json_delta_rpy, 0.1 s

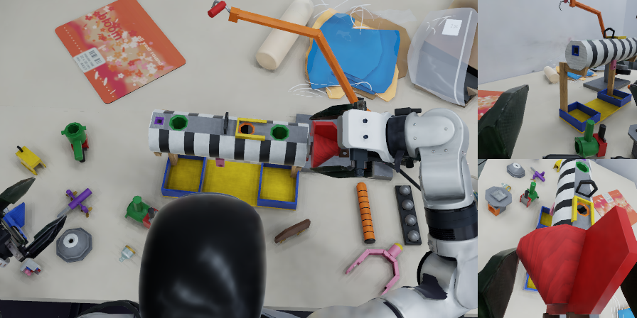R 286 -130 269, 20 85 -50, 93 0 37, 68. L 222 275 192, 70 -68 21, -70 -72 0, 81. Camera -101 -28 893, 50 1 -87, 3 -100 0

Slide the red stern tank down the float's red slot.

{"right": {"position": {"x": 6.4, "y": -3.6, "z": -0.5}, "rotation": {"roll": 0.4, "pitch": -0.4, "yaw": -0.7}, "grip": 0.75}, "left": {"grip": 1.00}}
